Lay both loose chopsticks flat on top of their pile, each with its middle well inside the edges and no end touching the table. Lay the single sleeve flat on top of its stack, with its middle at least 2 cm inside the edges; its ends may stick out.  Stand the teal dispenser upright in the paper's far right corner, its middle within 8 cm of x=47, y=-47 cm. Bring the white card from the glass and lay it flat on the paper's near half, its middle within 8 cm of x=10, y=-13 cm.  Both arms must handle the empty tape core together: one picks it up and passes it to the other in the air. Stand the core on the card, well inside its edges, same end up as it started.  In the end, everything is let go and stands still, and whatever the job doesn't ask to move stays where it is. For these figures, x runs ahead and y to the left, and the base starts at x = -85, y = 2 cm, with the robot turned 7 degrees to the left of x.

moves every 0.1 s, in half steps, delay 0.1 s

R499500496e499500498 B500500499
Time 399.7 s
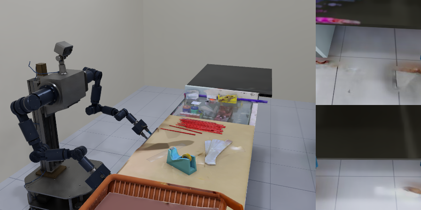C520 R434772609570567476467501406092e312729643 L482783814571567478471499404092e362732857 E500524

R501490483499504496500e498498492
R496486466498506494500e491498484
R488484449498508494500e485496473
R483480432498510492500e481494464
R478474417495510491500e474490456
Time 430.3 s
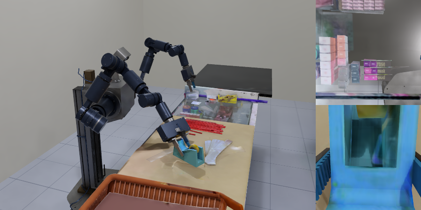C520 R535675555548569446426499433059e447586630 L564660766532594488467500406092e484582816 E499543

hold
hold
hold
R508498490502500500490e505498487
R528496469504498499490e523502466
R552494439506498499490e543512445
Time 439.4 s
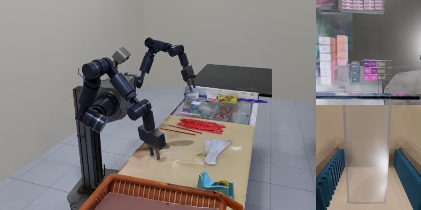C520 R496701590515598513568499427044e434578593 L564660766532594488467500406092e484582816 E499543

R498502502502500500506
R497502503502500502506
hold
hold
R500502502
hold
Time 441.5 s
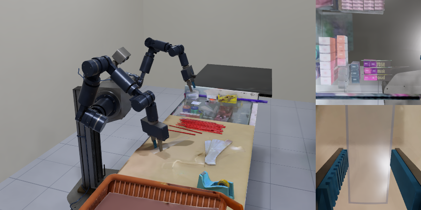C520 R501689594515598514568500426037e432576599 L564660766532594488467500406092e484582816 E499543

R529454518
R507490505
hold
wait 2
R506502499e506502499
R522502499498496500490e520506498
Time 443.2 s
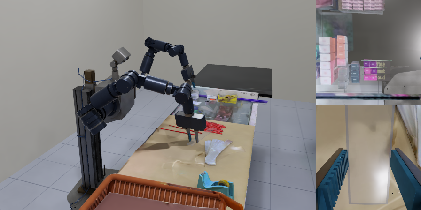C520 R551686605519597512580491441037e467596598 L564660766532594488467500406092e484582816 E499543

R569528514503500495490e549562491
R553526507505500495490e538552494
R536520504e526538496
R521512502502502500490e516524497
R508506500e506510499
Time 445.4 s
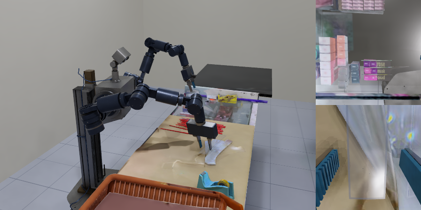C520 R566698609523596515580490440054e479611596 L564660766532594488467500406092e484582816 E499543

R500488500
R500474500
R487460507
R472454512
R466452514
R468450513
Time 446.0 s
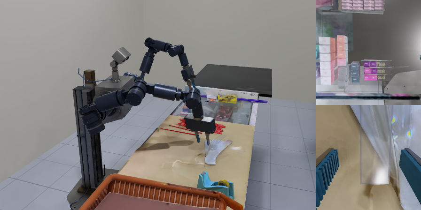C520 R562689611523596515580490440054e476606597 L564660766532594488467500406092e484582816 E499543

R483470508
R495492503
hold
hold
hold
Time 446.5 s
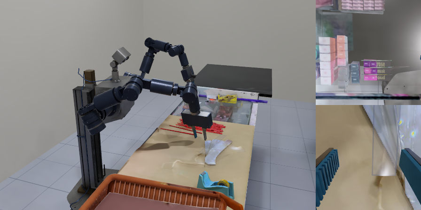C520 R559684613523596515580490441054e472601597 L564660766532594488467500406092e484582816 E499543

hold
R498500500e497498497
R492500502504496499500e492492493
R485498505508492498500e483484489
R475494508512492497500e476478483
R467492509516490497500e466472477
R462490512519490494500e459468472
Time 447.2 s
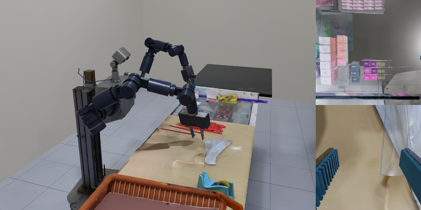C520 R554684614523595523583493445054e468597595 L564660766532594488467500406092e484582816 E499543

R456486516521492491500e452464469
R451480519523494491500e446464469
R447478520526494488500e441466466
R445476522528496486500e437468465
R445472522528500486500e433472465
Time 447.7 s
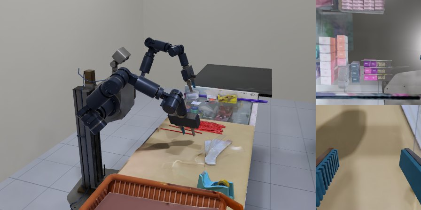C520 R541680619528585544587496451054e454589587 L564660766532594488467500406092e484582816 E499543

R444472525526502486500e431474464
R442472525526504486500e429478464
R442474525526506486500e427484467
R442476525524508487500e430488468
R442480527520508489500e432492472
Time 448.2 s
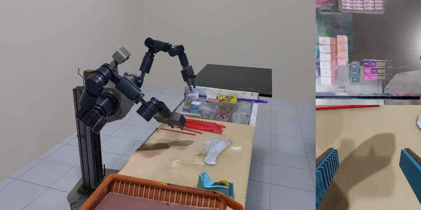C520 R526673625540568561586496448054e437583578 L564660766532594488467500406092e484582816 E499543

R444482526519508492500e437496475
R448486526515508495500e444500477
R454490524513506495500e453502480
R462492521509504496500e462502484
R471496517508504498500e473502488
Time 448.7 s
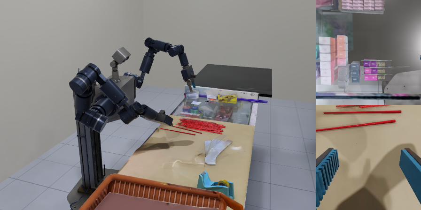C520 R512670631548556567582499443054e423582572 L564660766532594488467500406092e484582816 E499543

R482498510e484502493
R493498506e493502497
hold
hold
hold
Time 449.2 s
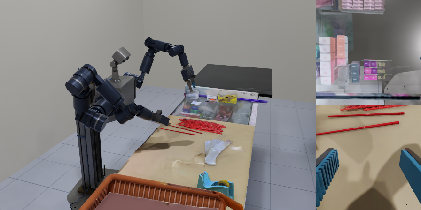C520 R510670632550554568581499441054e419582570 L564660766532594488467500406092e484582815 E499543

hold
B500500494
B499500489
B499500484
B499500481
B499500479
B498500479
B498500478
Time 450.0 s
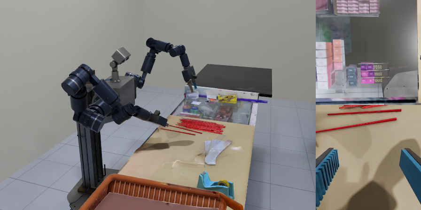C520 R507670629552554566579499438054e414582570 L566660761532594487464500407092e487582813 E499543

B498500478
B498500478
B498500478
B498500478
B498500479
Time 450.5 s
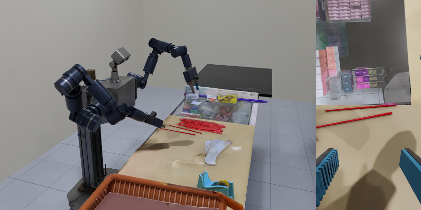C520 R503670625555554563576499435054e407582570 L568660753531594486459500409092e492582809 E499543

B498500478
B498500479
B498500478
B498500478
B498500478
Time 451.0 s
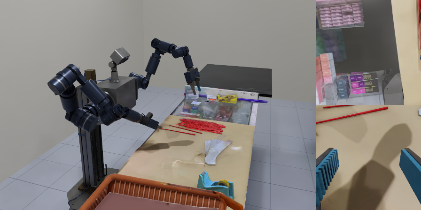C520 R498670620558554561572499431054e400582571 L570660746531594484455500411092e497582805 E499543

B498500478
B498500478
B497500479
B497500479
B497500479
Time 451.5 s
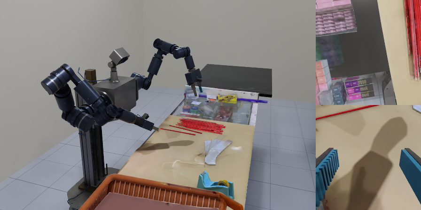C520 R493670616561554558569499428054e393582572 L571660738530594483450500413092e501582801 E499543

B498500478
B498500478
B498500478
B498500478
B498500478
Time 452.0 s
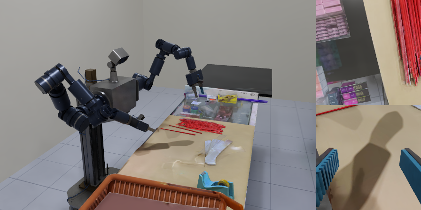C520 R488670612564554554565499424054e386582573 L572660730529594481446500416092e505582797 E499543

B498500479
B498500479
B498500479
B498500478
B498500478
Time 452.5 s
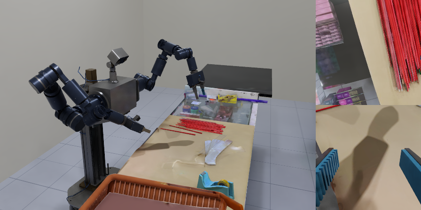C520 R483670609566554551561499421054e379582574 L573660723528594480442500419092e509582792 E499543

B498500478
B497500478
B497500478
B497500478
B498500478
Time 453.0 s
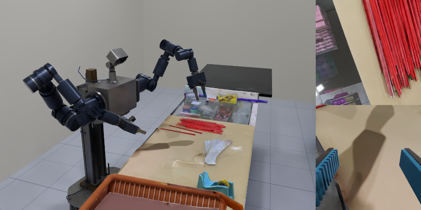C520 R478670606569554548557499418054e372582576 L573660715527594478438500422092e513582787 E499543

B498500478
B498500484
B498500490
B499500495
hold
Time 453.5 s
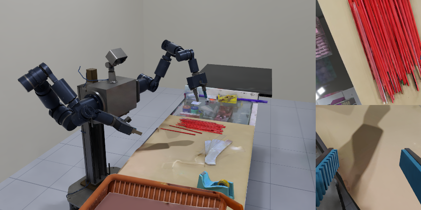C520 R473670603571554545554499416054e366582578 L573660708526594477435500424092e516582783 E500543

hold
hold
E626500
E626500
E583500
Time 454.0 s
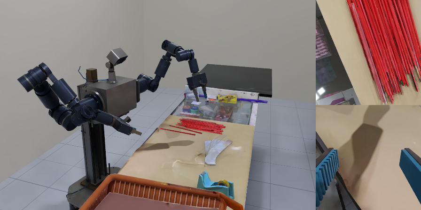C520 R473670603571554545554499416054e366582578 L573660708526594477435500424092e516582783 E509543

E523500
hold
hold
L497502496e497500496
L491508483502496498500e495498483
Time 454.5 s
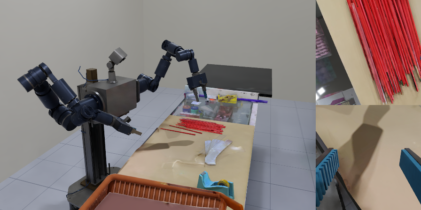C520 R473670603571554545554499416054e366582578 L572660707526594477434500424092e516582782 E524543

L481514467502492498500e493498467
L470522452502490500500e491500453
L458530440502486500500e487502439
L447540431502486500500e483504430
L436550427502486500500e480508424
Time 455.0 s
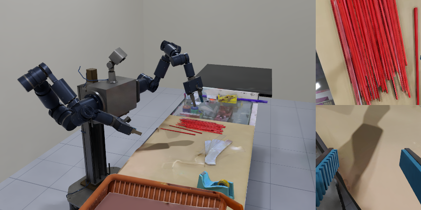C520 R473670603571554545554499416054e366582578 L564666696529594482443501418092e513582771 E524543

L428560426502486500500e478512422
L420566429502488502500e478518422
L416570438503488504500e477520427
L415572446501490504500e476522433
L419566458501492504500e479522442
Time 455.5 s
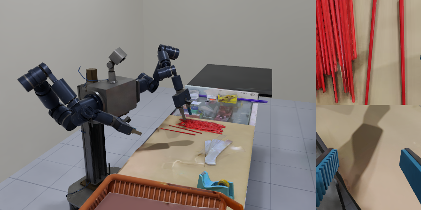C520 R473670603571554545554499416054e366582578 L544682677529595486455501411092e507586752 E524543

L430556468503492504500e483520452
L446544480503494504500e486518464
L468528489e491510481
L489510496e497504494
hold
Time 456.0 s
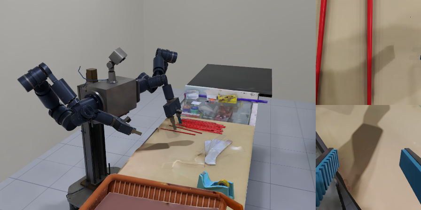C520 R473670603571554545554499416054e366582578 L531693671528595489460501408092e503590742 E524543

hold
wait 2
L500502500500500500460
L500502500500500500460
L500500500500500500460
L500500500500500500466
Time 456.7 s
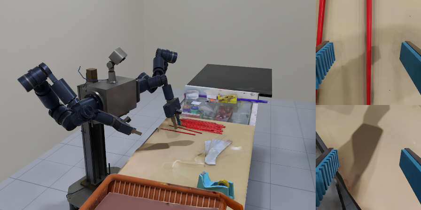C520 R473670603571554545554499416054e366582578 L531693671528595489460501408049e503590742 E524543

L500500500500500500480
L500500500500500500494
hold
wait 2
L498512498
L498524498
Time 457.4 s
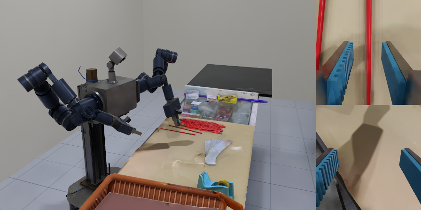C520 R473670603571554545554499416054e366582578 L531693671528595488460500408024e503590742 E524543

L500518498
L500516500
L500520500
L500518500
L500512500
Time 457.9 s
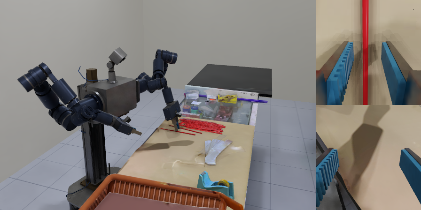C520 R473670603571554545554499416054e366582578 L530698670528595488460500408024e503591740 E524543

L500508500
L500506500
L500504500500500500492
L500502500500500500492
L500502500500500500493
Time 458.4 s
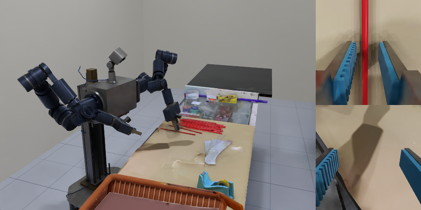C520 R473670603571554545554499416054e366582578 L530700670528595488460500408018e503592739 E524543

L500504500500500500495
L500504500500500500486
L500502500500500500487
hold
hold
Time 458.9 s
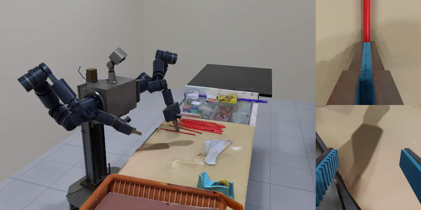C520 R473670603571554545554499416054e366582578 L530700670528595488460500408000e503592739 E524543

hold
L500486500
L500472500
L515460508
L528454514
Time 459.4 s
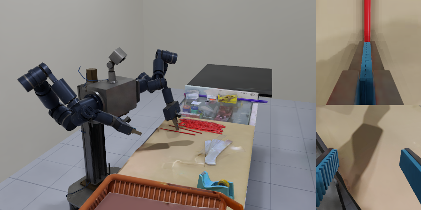C520 R473670603571554545554499416054e366582578 L531697671527595489460501409000e504591740 E524543

L533450515
L533450517
L518472509
L504492501
hold
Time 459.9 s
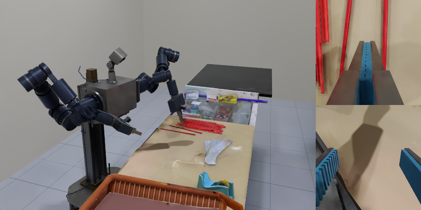C520 R473670603571554545554499416054e366582578 L537687674528595488460500408000e507589747 E524543

hold
L493510497500500500525
L487520494500500500525
L485524492500500500512
L485524492
L489516496
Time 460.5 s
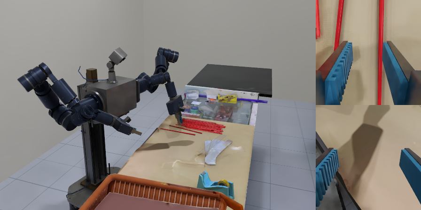C520 R473670603571554545554499416054e366582578 L535690673528595488460500408026e506589745 E524543

L489514496
L487520494
L485524494
L485524492
L491516493
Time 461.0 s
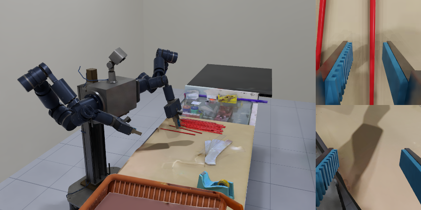C520 R473670603571554545554499416054e366582578 L531695671528595488460500408026e504590742 E524543

L496514499
L500518500
L500516500
L500512500
L500508500500500500494
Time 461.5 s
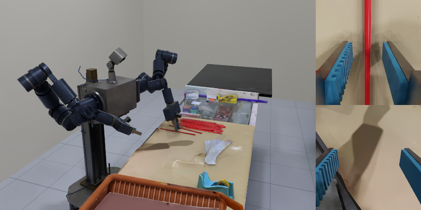C520 R473670603571554545554499416054e366582578 L530699670527595488460500408026e503592740 E524543

L500504500500500500494
L500504500500500500494
L500504500500500500495
L500504500500500500494
L500504500500500500495
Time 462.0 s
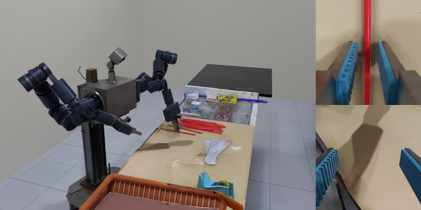C520 R473670603571554545554499416054e366582578 L530700670527595488460500408016e503592739 E524543

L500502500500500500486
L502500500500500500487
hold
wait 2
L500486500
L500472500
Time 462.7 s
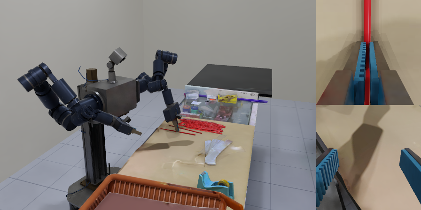C520 R473670603571554545554499416054e366582578 L530701671527595488460500408004e504592739 E524543

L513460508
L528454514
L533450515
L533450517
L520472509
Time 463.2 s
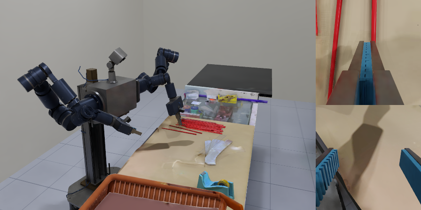C520 R473670603571554545554499416054e366582578 L536690674527596489460501408000e506589745 E524543

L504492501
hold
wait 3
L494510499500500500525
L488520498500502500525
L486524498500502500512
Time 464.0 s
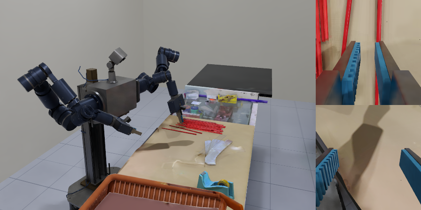C520 R473670603571554545554499416054e366582578 L537688674527596488460500408019e507589746 E524543

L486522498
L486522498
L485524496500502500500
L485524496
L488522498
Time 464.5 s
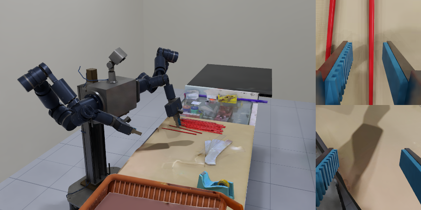C520 R473670603571554545554499416054e366582578 L532694673527596488459500409026e505589744 E524543

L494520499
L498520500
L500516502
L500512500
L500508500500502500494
